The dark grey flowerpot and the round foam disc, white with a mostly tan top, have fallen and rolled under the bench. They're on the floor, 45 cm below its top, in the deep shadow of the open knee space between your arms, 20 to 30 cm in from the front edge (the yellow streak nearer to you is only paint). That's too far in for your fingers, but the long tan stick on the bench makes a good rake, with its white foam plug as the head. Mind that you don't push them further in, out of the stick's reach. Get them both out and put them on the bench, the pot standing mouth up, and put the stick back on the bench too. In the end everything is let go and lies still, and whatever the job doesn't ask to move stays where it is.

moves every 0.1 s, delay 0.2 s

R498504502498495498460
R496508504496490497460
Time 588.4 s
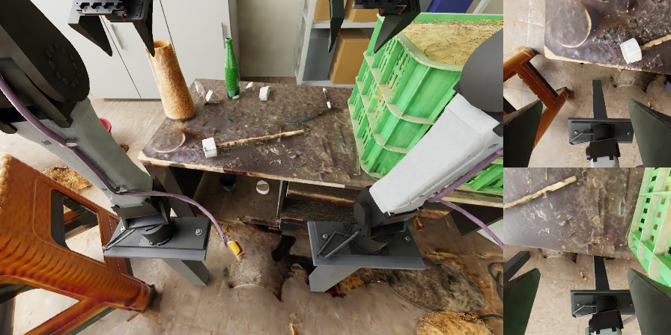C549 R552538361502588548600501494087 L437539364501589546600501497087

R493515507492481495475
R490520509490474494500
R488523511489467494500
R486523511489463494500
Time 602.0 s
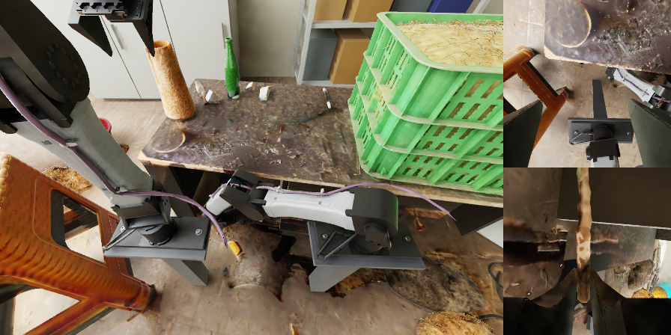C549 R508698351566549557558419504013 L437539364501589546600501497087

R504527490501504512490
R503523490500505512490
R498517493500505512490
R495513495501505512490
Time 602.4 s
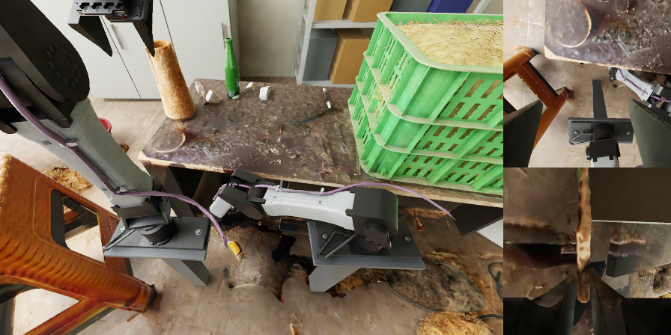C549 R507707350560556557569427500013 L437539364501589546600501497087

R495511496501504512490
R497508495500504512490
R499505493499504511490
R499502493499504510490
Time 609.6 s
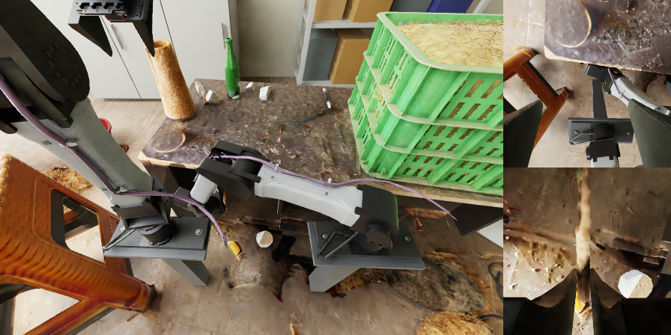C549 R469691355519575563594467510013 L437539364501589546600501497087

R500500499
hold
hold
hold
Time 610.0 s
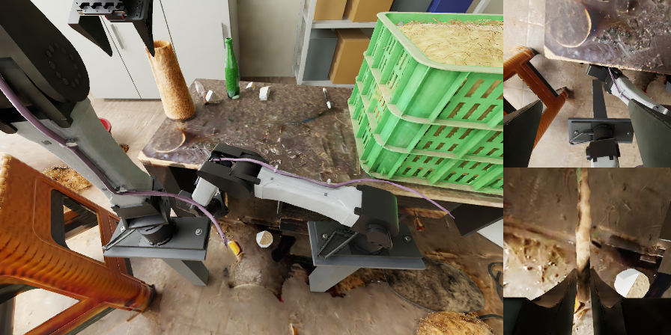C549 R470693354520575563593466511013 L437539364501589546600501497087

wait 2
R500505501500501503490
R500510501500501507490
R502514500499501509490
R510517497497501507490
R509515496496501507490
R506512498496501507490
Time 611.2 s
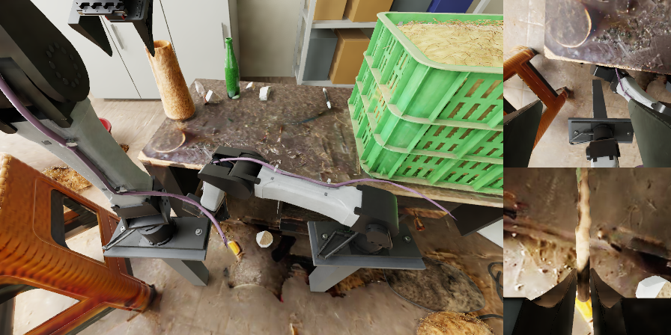C549 R469699353508576564598481510013 L437539364501589546600501497087

R504504498496501506490
R504503497496501506490
R503501495496501506490
R500498495497501507490
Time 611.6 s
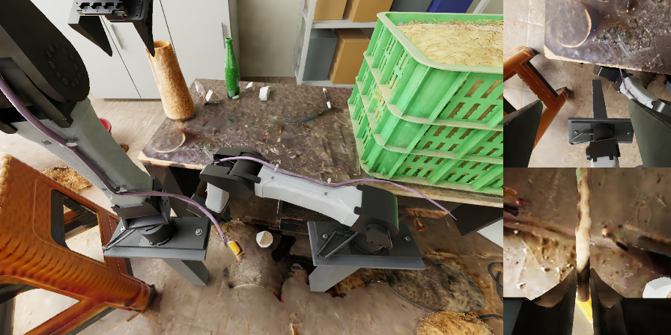C549 R470702352504578563599487510013 L437539364501589546600501497087

R498496494497502508490
R496493493497502509490
R493490491497502510490
R492488490497501511490
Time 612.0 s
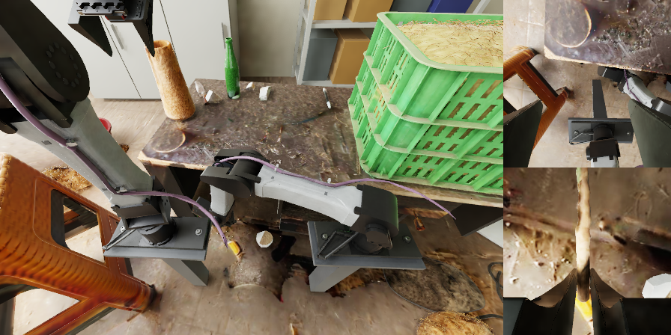C549 R474704350502579562599490510013 L437539364501589546600501497087

R489484484495500512490
R487482479494500512490
R486480476493500514490
R485479475493500517490
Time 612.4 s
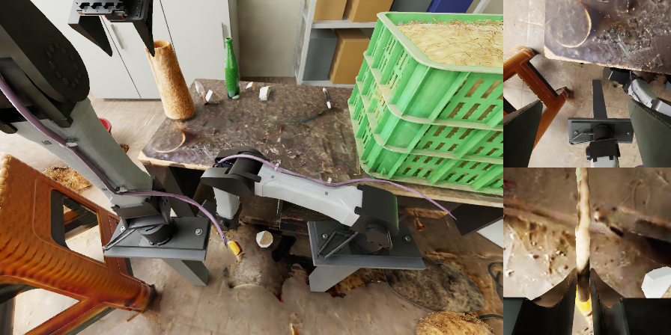C549 R477704346498579561600495509013 L437539364501589546600501497087

R488477474492500518490
R490476474491500518490
R490475471490500517490
R490474468490500517490
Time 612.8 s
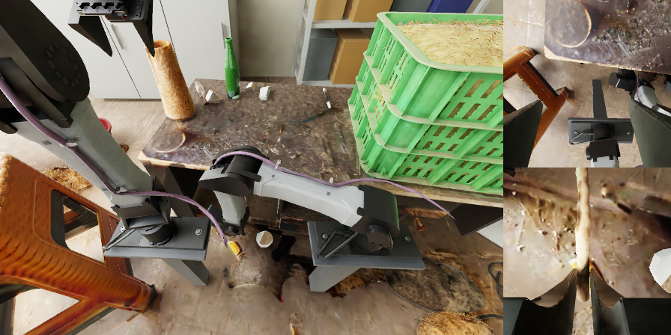C549 R478702338488581557599508509013 L437539364501589546600501497087

R491473464489499515490
R491473462489499513490
R490475462490500511490
R489476462491500510490
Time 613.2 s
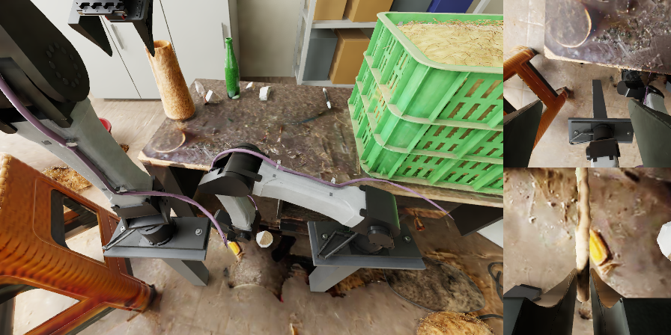C549 R481697328478583551598520508013 L437539364501589546600501497087

R491477461492500510490
R492478461492501510490
R494478461492501509490
R495477462491501509490
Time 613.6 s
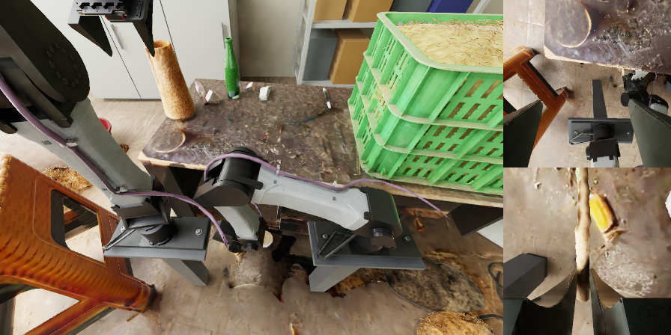C549 R482693316473585545596526509013 L437539364501589546600501497087

R495475462491502509490
R496475462490502509490
R496475467490502509490
R497476471490501508490
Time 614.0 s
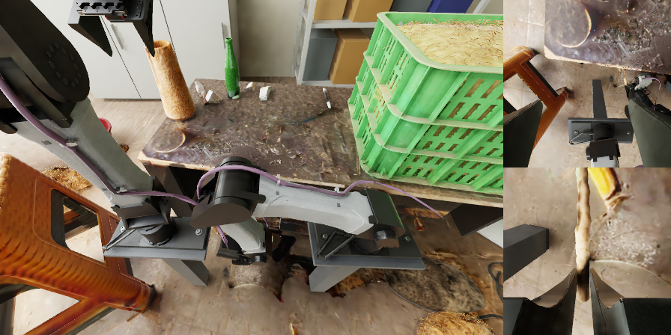C549 R485690304470586540595529508013 L437539364501589546600501497087

R497479478491501506490
R496481482492500506490
R493484487493500505490
R493486491494500504490
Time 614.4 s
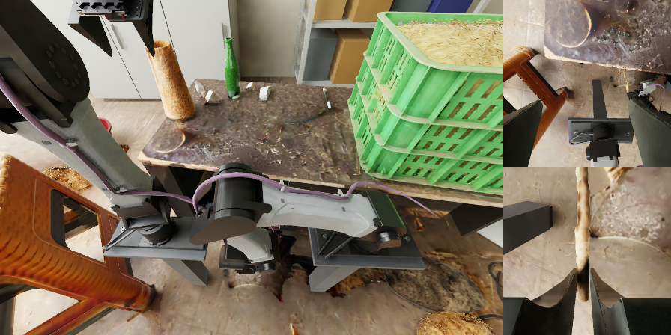C549 R487686297467587535594533506013 L437539364501589546600501497087

R492487493495500504490
R492488493496500504490
R493488494496500503490
R492488494496500503490
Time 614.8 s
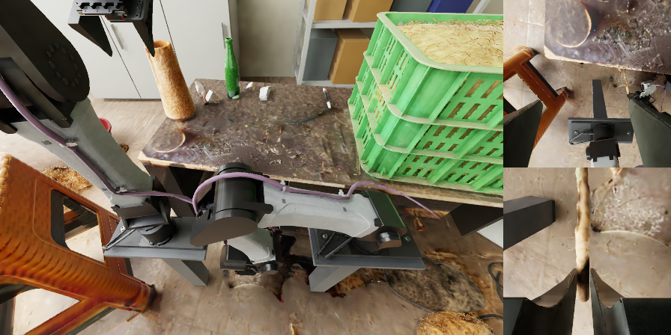C549 R487685295466588534594535505013 L437539364501589546600501497087

R492491495497499503490
R496495497
R501499499
hold
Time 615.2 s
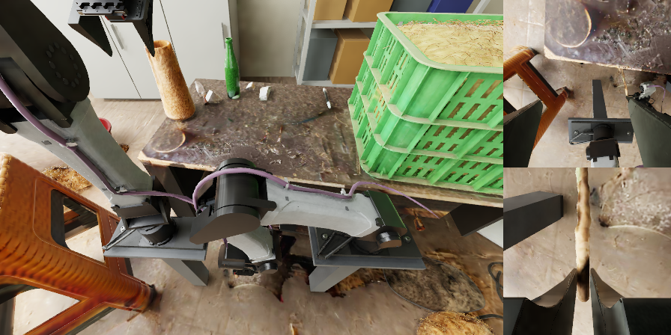C549 R485682294463588531593537504013 L437539364501589546600501497087

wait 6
R498497504501501501490
R496495507501502502490
R495492510501502503490
R495490514501503503490
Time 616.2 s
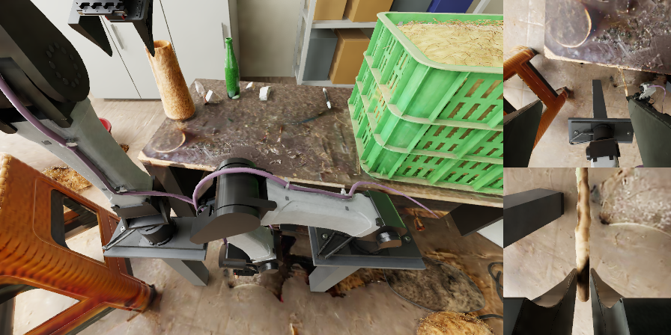C549 R485682294463588530592538504013 L437539364501589546600501497087

R498482514500503504490
R500475510499503505490
R501466506498502506490
R502461503497502506490
